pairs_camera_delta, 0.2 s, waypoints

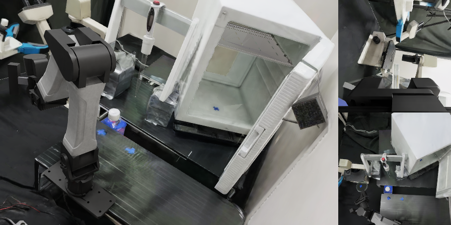R -335 -131 961, -12 -42 90, 15 -91 -40, 18. Camera 685, 27 -75 -60

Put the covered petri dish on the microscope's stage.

position x=-28 y=-31 z=+47 rotation rx=+1.8 ry=+3.3 rz=+8.2 grip=-5
